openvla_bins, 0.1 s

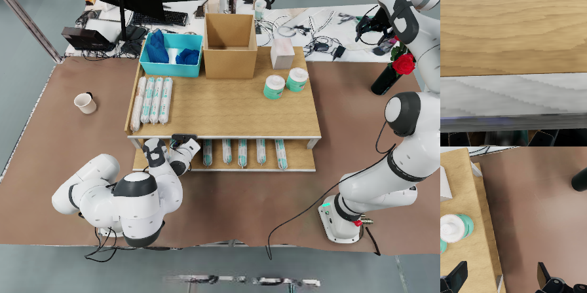R 622 -442 1039, -3 40 92, 98 21 -6, 88. L -169 -23 1343, 3 -33 95, 100 5 -2, 71. Camera 1223, -1 -45 -89

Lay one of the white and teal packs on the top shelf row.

128 128 128 128 128 128 254 128 127 129 128 128 128 205
